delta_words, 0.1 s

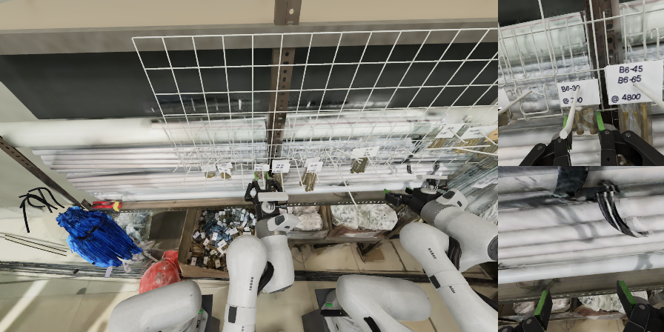R 588 674 449, -3 54 84, 100 -3 5, 88. L 36 545 429, -11 -12 99, 99 0 11, 36. Camera 1370, -1 75 66, 100 1 0

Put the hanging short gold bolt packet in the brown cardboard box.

L right 0 tipaway 0 close 36
